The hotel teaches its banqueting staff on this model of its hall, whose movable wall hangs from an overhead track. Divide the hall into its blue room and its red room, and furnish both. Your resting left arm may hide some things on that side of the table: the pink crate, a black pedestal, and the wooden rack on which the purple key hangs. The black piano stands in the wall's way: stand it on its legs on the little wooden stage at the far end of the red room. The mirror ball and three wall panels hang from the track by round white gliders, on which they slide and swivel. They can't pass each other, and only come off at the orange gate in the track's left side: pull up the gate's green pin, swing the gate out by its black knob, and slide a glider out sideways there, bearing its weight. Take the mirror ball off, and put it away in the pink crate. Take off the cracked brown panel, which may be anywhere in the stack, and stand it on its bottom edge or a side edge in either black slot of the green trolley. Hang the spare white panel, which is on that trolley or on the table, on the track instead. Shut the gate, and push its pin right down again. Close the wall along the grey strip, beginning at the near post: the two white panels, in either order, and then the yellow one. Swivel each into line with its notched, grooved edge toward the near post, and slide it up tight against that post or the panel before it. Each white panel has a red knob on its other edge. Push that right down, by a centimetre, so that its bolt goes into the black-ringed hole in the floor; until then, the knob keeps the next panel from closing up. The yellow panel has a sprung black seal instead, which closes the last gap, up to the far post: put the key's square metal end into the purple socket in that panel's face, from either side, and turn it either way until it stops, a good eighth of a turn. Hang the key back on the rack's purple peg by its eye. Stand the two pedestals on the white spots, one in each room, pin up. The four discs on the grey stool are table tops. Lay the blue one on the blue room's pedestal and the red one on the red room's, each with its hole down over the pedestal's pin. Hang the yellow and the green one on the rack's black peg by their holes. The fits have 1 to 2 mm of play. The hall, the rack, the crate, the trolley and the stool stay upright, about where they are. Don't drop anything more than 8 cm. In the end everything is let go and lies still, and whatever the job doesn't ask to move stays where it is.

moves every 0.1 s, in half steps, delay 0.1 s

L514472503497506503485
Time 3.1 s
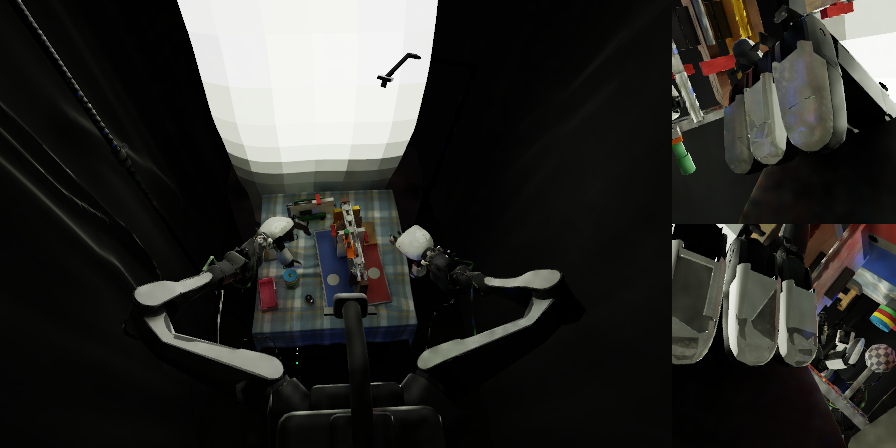C559 R554769387456590501549524416093 L472762388581556483524495597094

L526446506493512509485
L542424508495510509474
L550422510499506509482
L564432497502502510474
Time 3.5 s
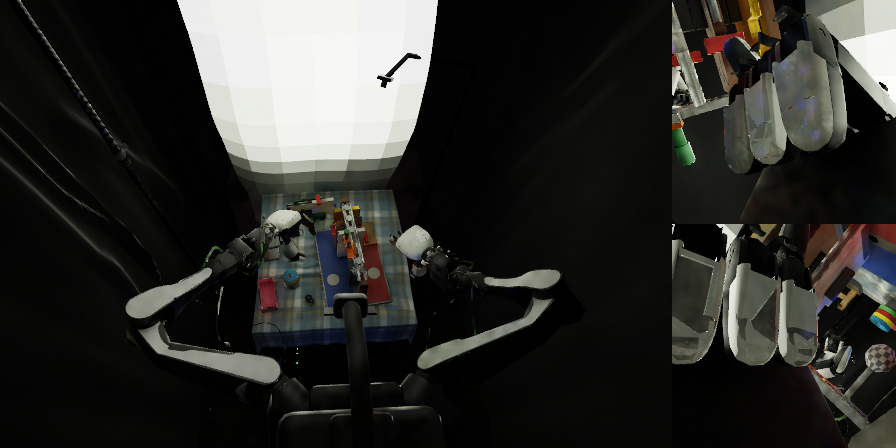C559 R554769387456590501549524416093 L477754388576560475530502595073

L575440488504498509482
L564460488508496508478
L547476489508498503486
L532486489503500503492
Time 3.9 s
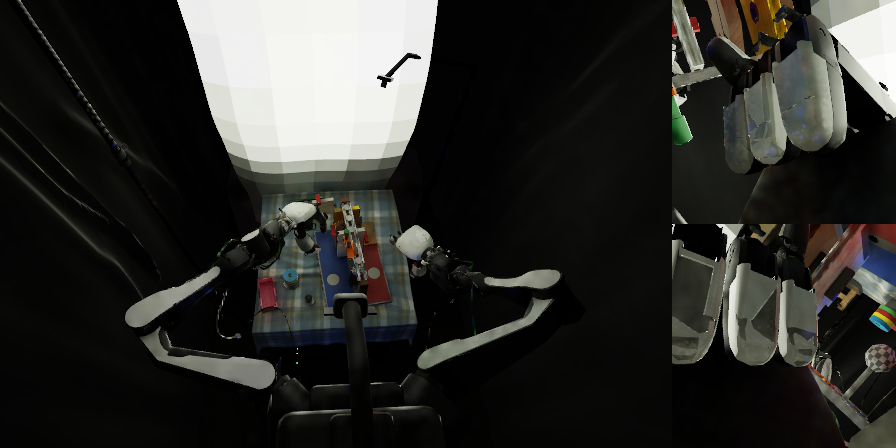C559 R554769387456590501549524416093 L487744387573564477528502596045

L521494493
L518494497503500503500
L516494498
L517494495503500501500
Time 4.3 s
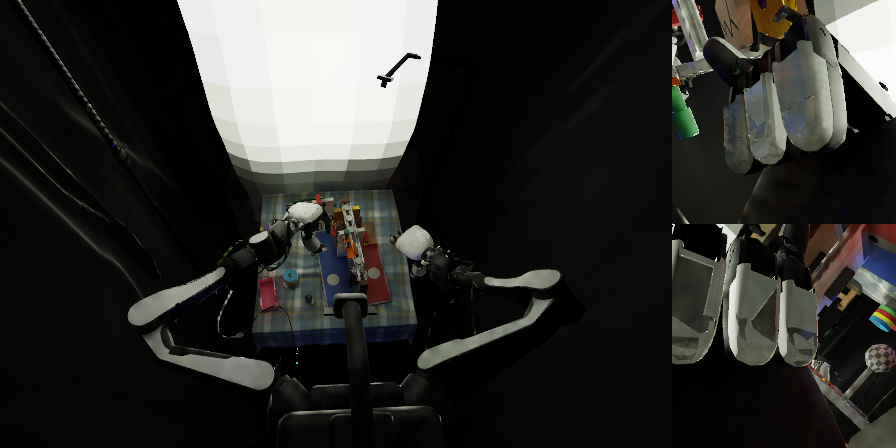C559 R554769387456590501549524416093 L491743386572566479527501596041

L516494496
L507498497
L504498498
hold
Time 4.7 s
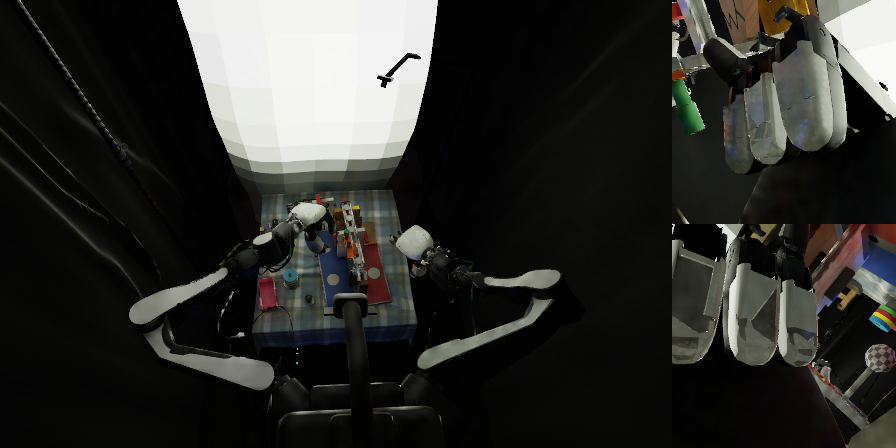C559 R554769387456590501549524416093 L493742385572566479527501596041

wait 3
L518484508499498492500
L537468511497498482500
L553456513496500476500
L557452513496500474500
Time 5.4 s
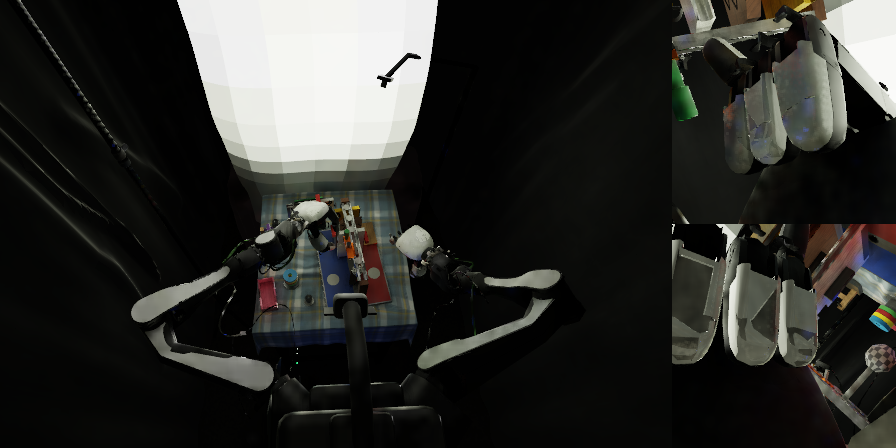C559 R554769387456590501549524416093 L497738386578559479526501597041

L544472507498502484500
L529492501500502494500
L519502499
L514506496
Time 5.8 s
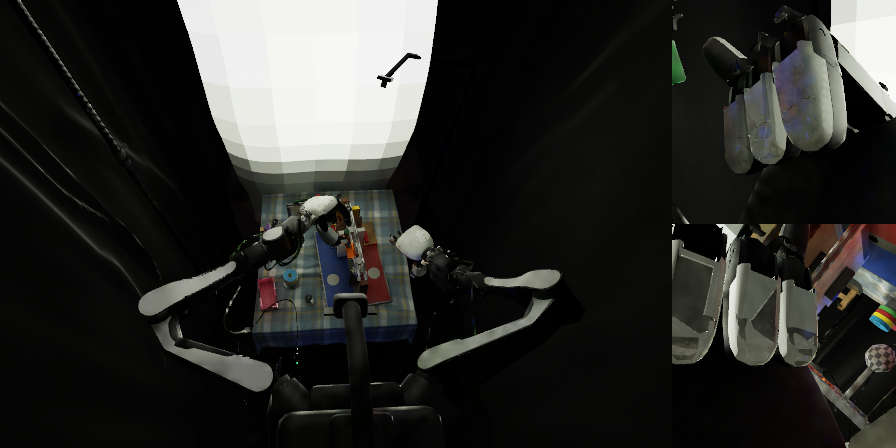C559 R554769387456590501549524416093 L505733387583551478526499597041

L514506496
L507506497500502500460
L506504498500502500460
L502504499498500501475
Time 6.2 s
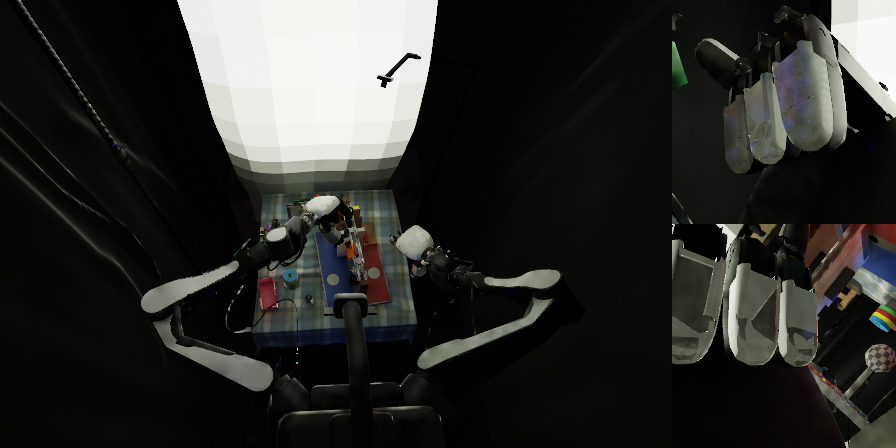C559 R554769387456590501549524416093 L507733387584550478526499596020

L498502501498500501490
L498502501500500500491
L500502500500500500491
hold
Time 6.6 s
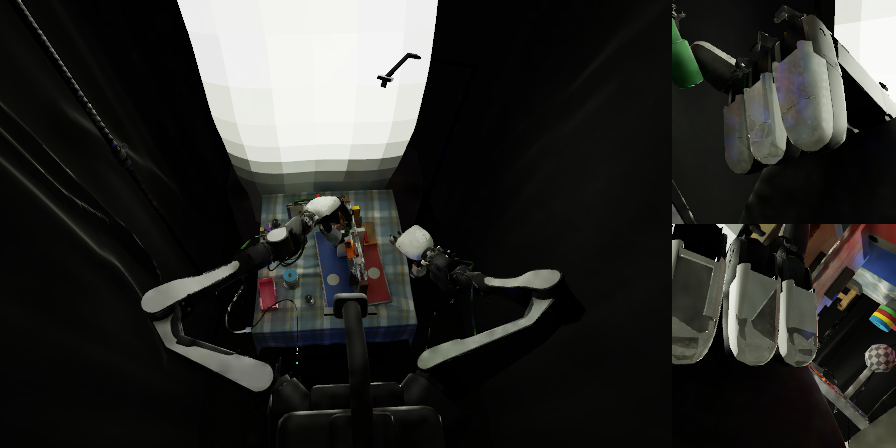C559 R554769387456590501549524416093 L507733386584550478526499596013

hold
hold
hold
L500494500
L498488501
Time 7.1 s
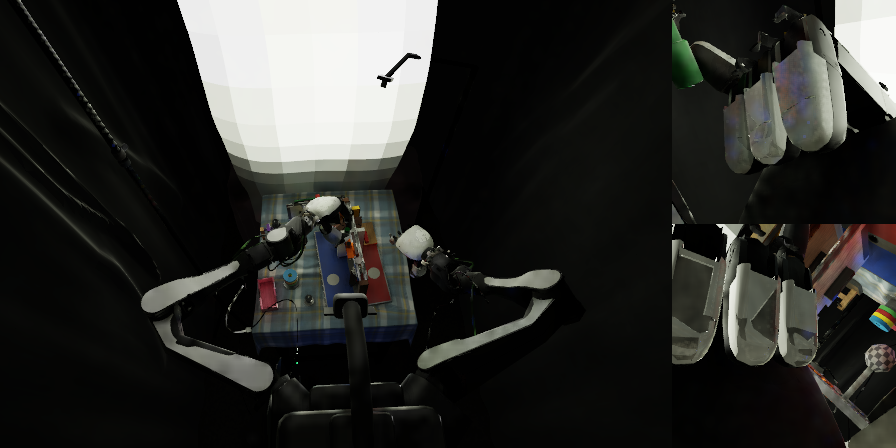C559 R554769387456590501549524416093 L507733386583551477527499596013

L498484501
L499482503
L486488497500496496491
L473494492500494496491
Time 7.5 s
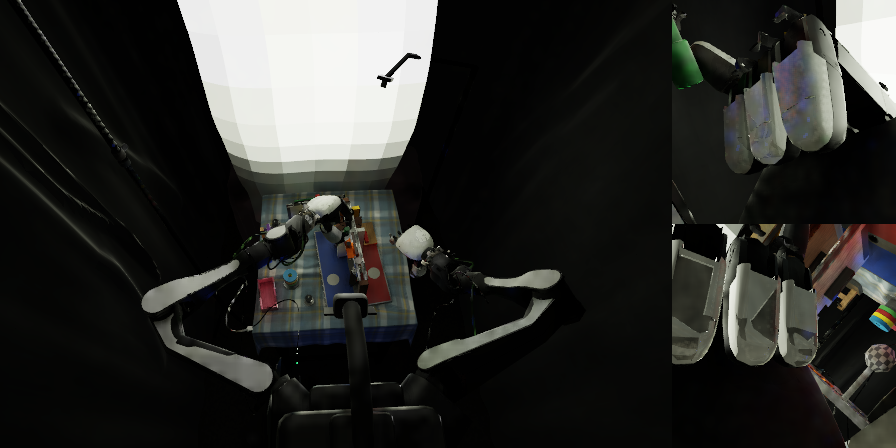C559 R554769387456590501549524416093 L507732386583551477527500596013

L451506477500490500491
L440510466500488500491
L445508447498486501491
L454504432498486501491
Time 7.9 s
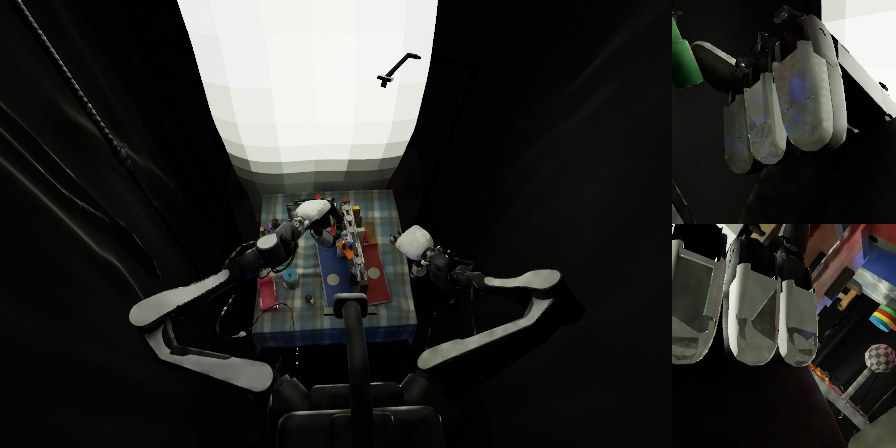C559 R554769387456590501549524416093 L499732382585550482521499598013

L477500423500486500491
L493500421500486500491
L515500422500488500491
L531500429499490498491
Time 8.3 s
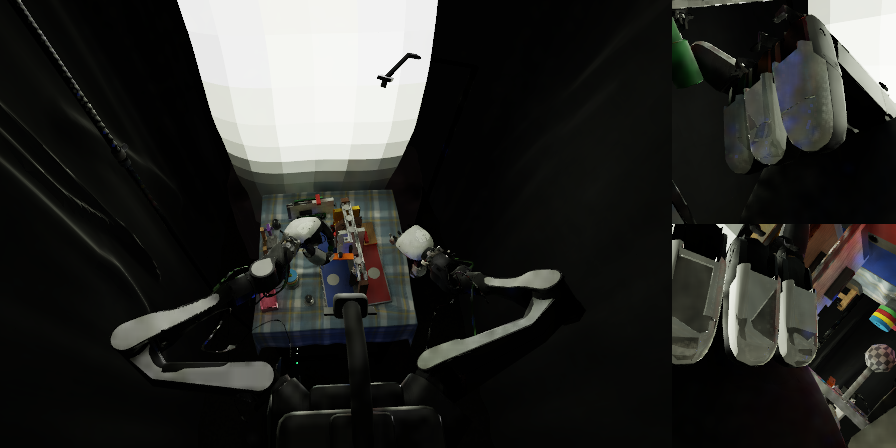C559 R554769387456590501549524416093 L496733368586550493509499600013

L529500449
L536500461497498499491
L539500473500496500491
L541498474500496500491
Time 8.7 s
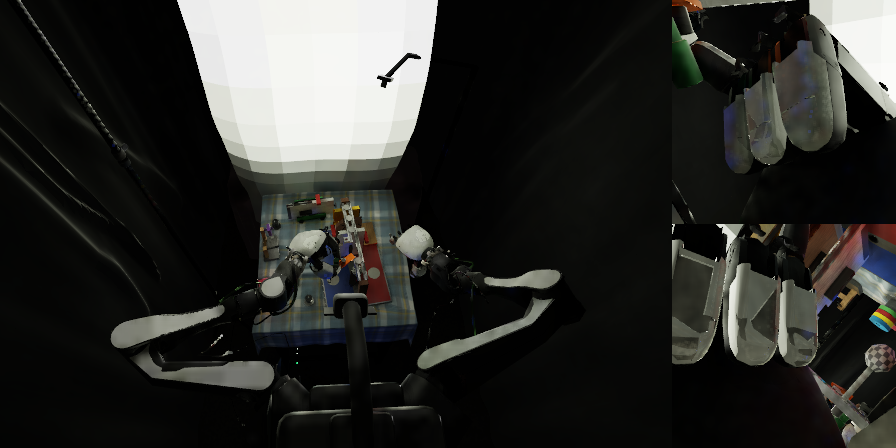C559 R554769387456590501549524416093 L500733362586551497504499600013

L541496474499500498491
L530496483
L522500491501500497491
L518500497
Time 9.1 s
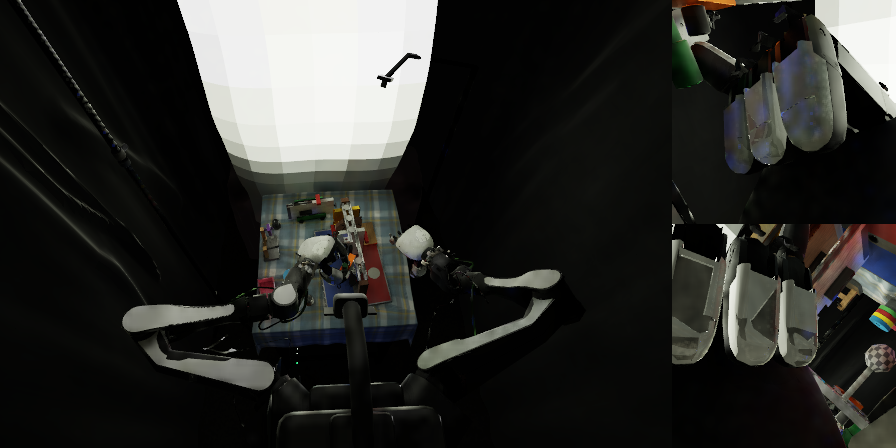C559 R554769387456590501549524416093 L505733359586551498503500600013

L521500498502498499491
L520500500
L521500498500498500491
L517502499499496498491
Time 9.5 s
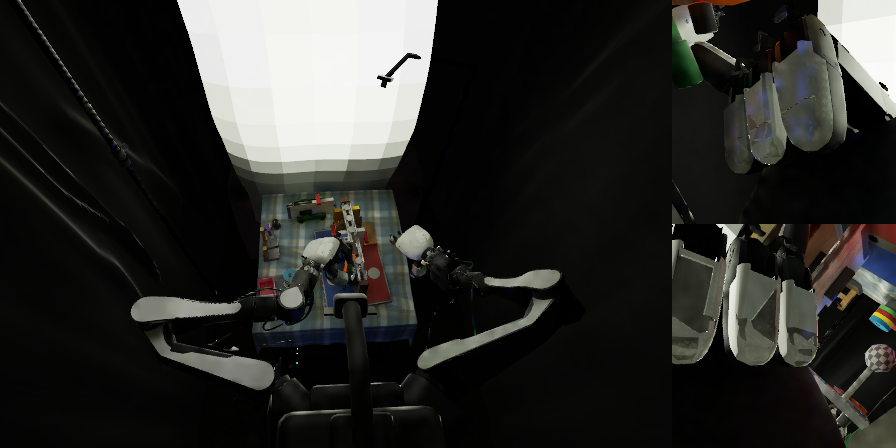C559 R554769387456590501549524416093 L509733358586550499502499600013

L512500502
L505500502
hold
hold
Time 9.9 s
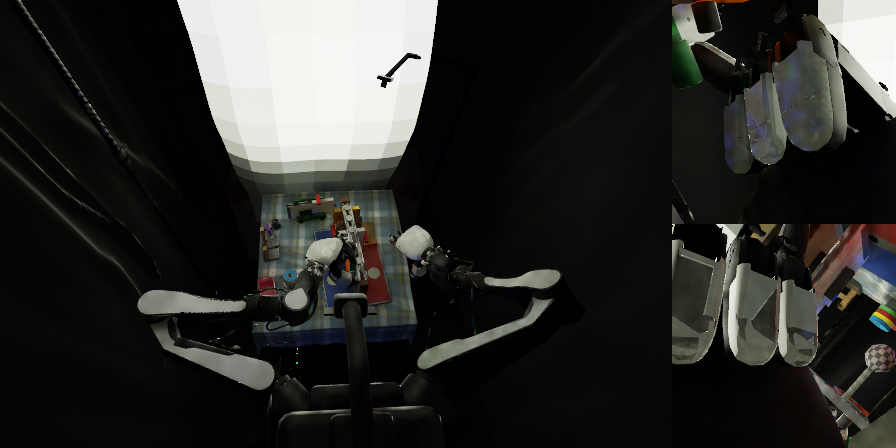C559 R554769387456590501549524416093 L510733358587550500501499600013

hold
L499500503500500500528
L499500503500500500528
L499500503500500500521
L500498500500500500513
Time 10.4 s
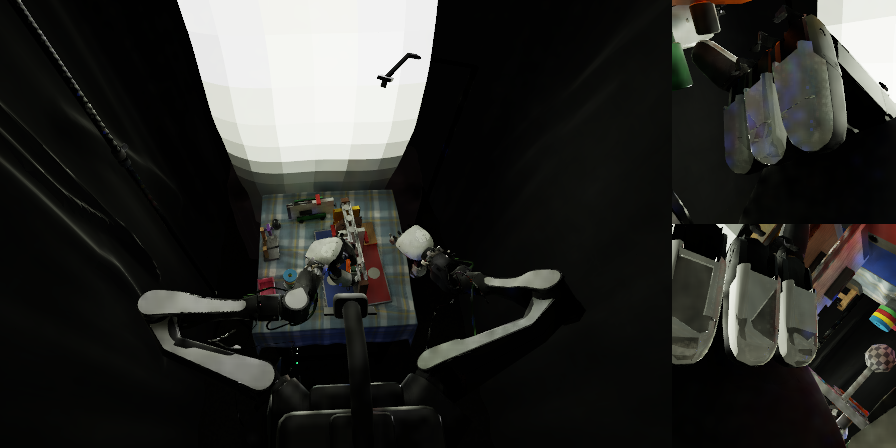C559 R554769387456590501549524416093 L510733358587550500500499600024

L500498500500500500509
L500500500500500500507
L500500500500500500506
L500500500500500500505
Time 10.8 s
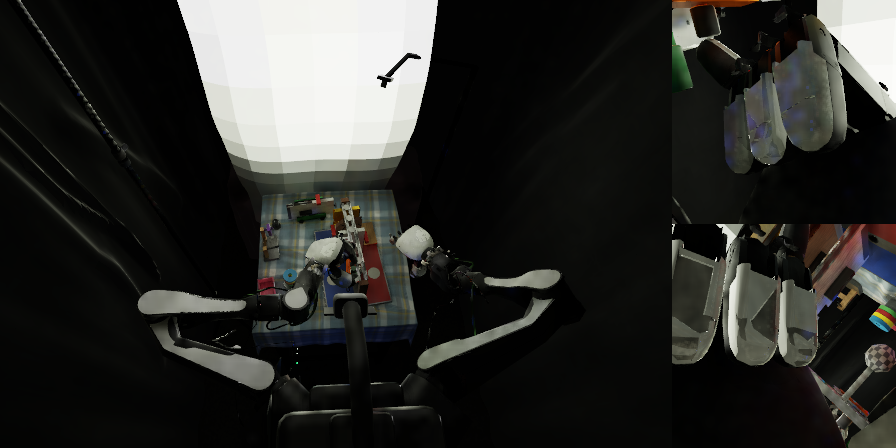C559 R554769387456590501549524416093 L510734358587550500500500600030

hold
L480484498
L460470497
L448490511502496488508
L447520524502494480508
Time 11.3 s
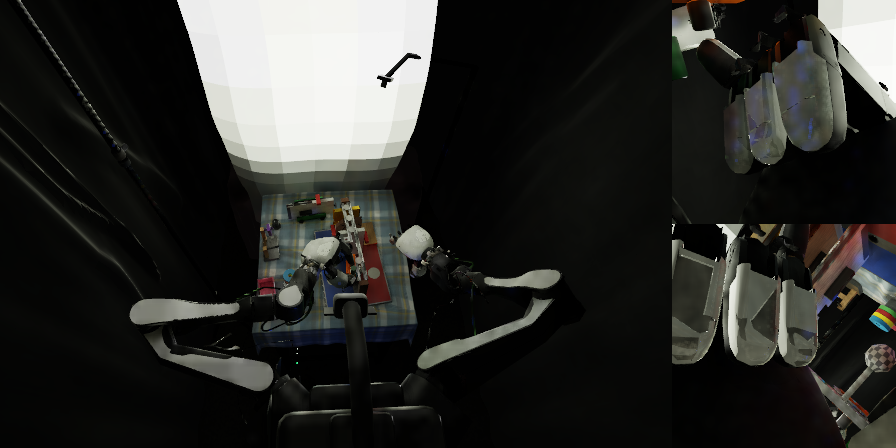C559 R554769387456590501549524416093 L507731358588548499502499600032

L449560517495496487509
L452572514492496490508
L463574511494500492509
L469580509494502492507
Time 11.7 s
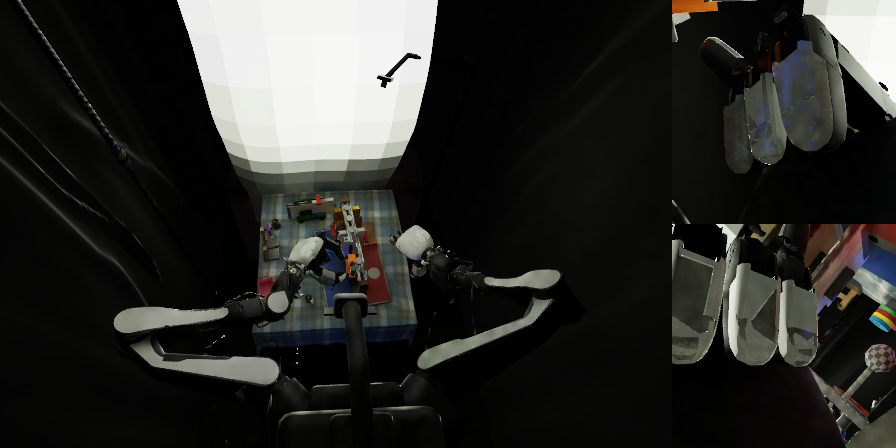C559 R554769387456590501549524416093 L501736361594533500500498600037

L486584508496502491510
L500580506496500491508
L512570504496502491507
L517556499497504493505
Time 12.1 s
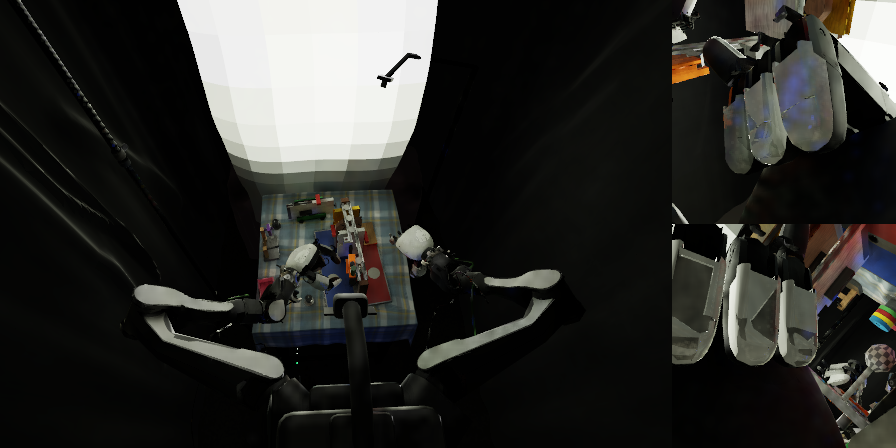C559 R554769387456590501549524416093 L499749363597525499501499600042

L511538500498502494505
L511530500498502494506
L509524501500502494506
L509524501500500496505
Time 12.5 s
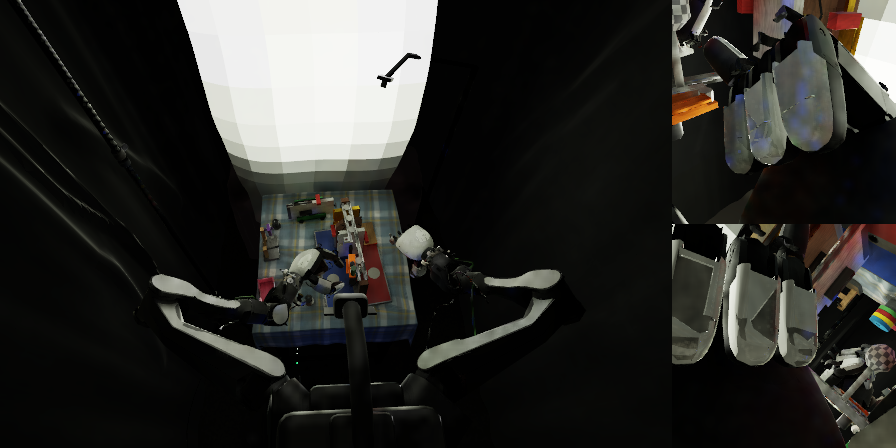C559 R554769387456590501549524416093 L501755363598521497503500600044

L506522500498500496505
L508518499
L506518500500502496500
L506518500
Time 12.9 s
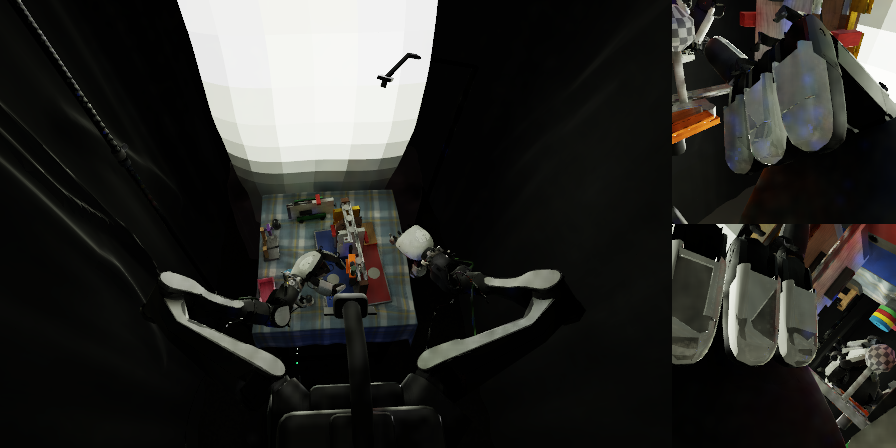C559 R554769387456590501549524416093 L502758363598518497503500600045

L504516500
L504508498
hold
hold
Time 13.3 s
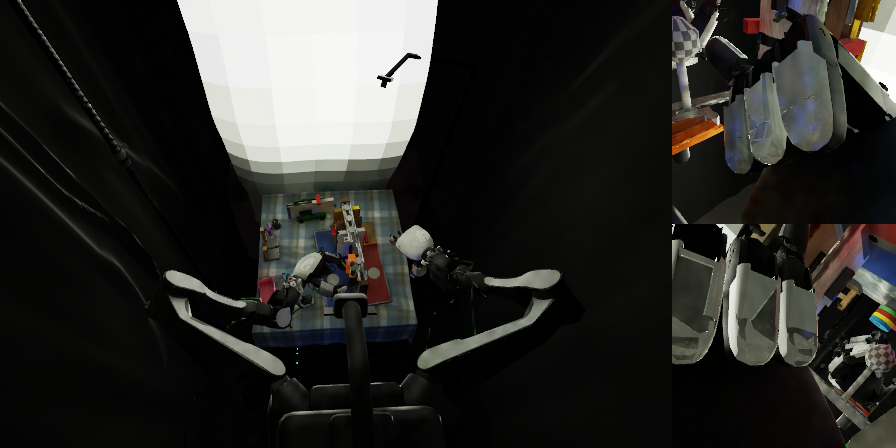C559 R554769387456590501549524416093 L503760363598517496504499600045

hold
L514496518
L527494532
L532488534
L533490523
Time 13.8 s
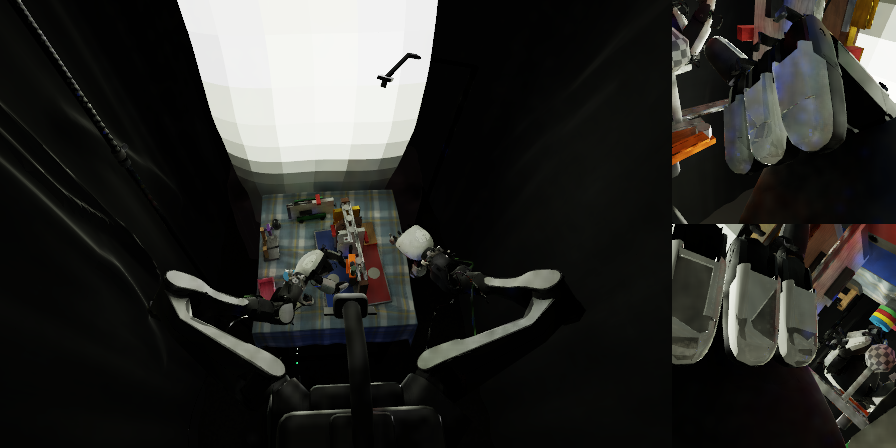C559 R554769387456590501549524416093 L505761367598518497503500600045

L532496515
L530498509
L525498507
L515498505
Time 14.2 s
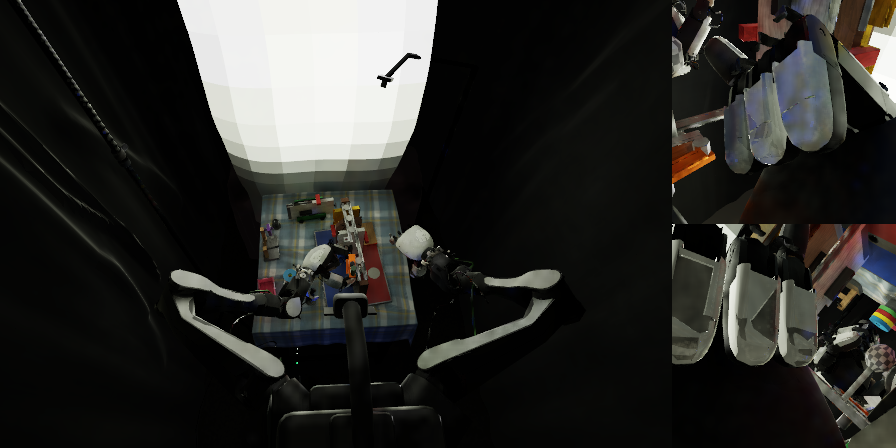C559 R554769387456590501549524416093 L510760370598518497503499600045

L513500501
L513500501
L517500499
L520500500
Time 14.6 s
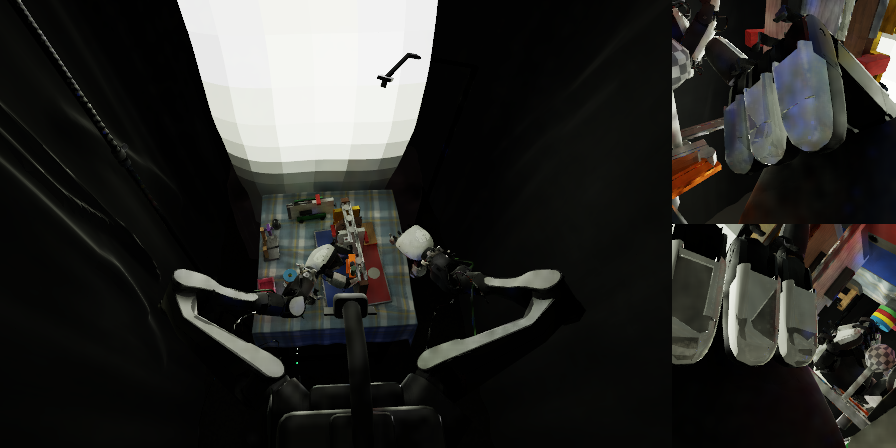C559 R554769387456590501549524416093 L513760370598518496504500600045

L515500500
L509498501499500498462
L504498500499500498462
L501498502502500499473
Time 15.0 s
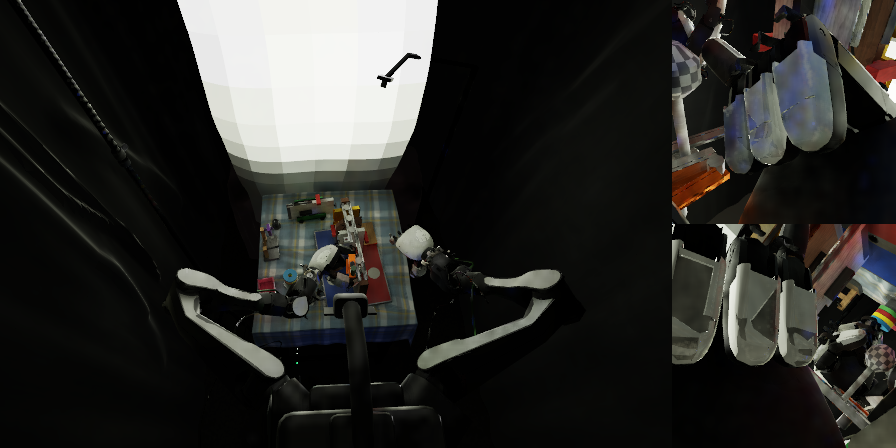C559 R554769387456590501549524416093 L514761370598517496504500600034

L501498502502500499485
L501500502500500500485
L500500500500500500485
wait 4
L499500509500494500490
L498498520500486500490
